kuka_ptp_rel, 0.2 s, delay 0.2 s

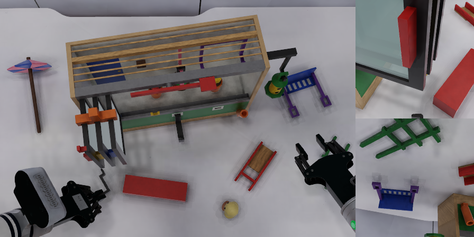R joints 43 76 -39 106 -56 -87 -215, 321 -242 142, 82 28 -50, -38 92 -11, 34. L joints -53 -77 36 -94 72 43 32, 248 167 48, 34 -54 -77, -85 -52 -1, 5. Camera 156 4 868, 30 0 -96, -1 -100 0

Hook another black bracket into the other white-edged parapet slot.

R: GRIP(34.6)
L: PTP_REL {A1 -1.29, A2 -1.65, A3 0.65, A4 -2.21, A5 -4.49, A6 2.49, A7 11.15}
L: GRIP(0.0)
